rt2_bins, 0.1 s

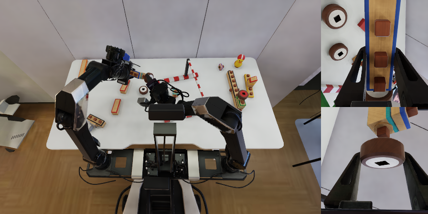R 340 79 184, 88 44 -18, 0 38 93, 51. L 379 169 179, 56 -33 -76, 72 -25 65, 31. Camera -173 1 859, 47 3 -88, 3 -100 -2

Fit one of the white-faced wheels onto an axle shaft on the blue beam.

0 129 129 128 128 128 128 228 128 128 128 128 128 128 255
